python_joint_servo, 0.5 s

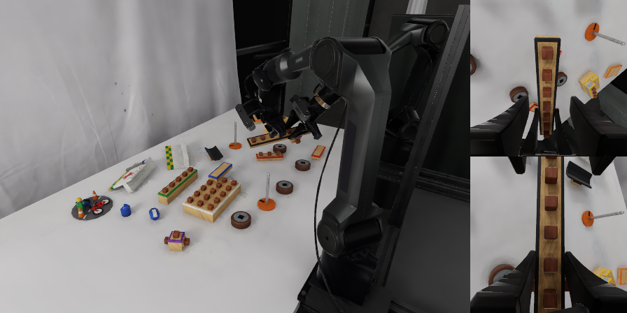R joints 48 87 -45 -41 29 14, 288 -91 135, 60 14 -79, 75 -46 48, 31. L joints -33 100 -74 -30 42 -71, 319 -6 174, 23 -52 -82, 75 -45 49, 48. Camera -47 715 497, 50 -73 -47, -83 -56 0
right.servo_j([0.839, 1.511, -0.792, -0.717, 0.507, 0.248])
right.gripper.move(0.031)
left.servo_j([-0.569, 1.746, -1.287, -0.517, 0.740, -1.243])
left.gripper.move(0.048)

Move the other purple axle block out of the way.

right.servo_j([0.833, 1.504, -0.792, -0.717, 0.502, 0.242])
right.gripper.move(0.000)
left.servo_j([-0.589, 1.785, -1.286, -0.535, 0.699, -1.225])
left.gripper.move(0.049)
